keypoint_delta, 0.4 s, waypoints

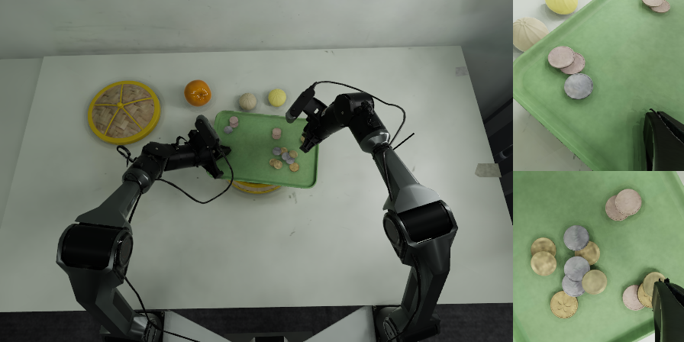R 118 797 407, -30 93 20, 56 0 83, 0. L -97 831 376, 64 66 39, 52 -1 -85, 0. Camera 912, -2 93 36, 100 2 0

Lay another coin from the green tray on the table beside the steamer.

R501501499501500501502500501 L500500500500500500500500500
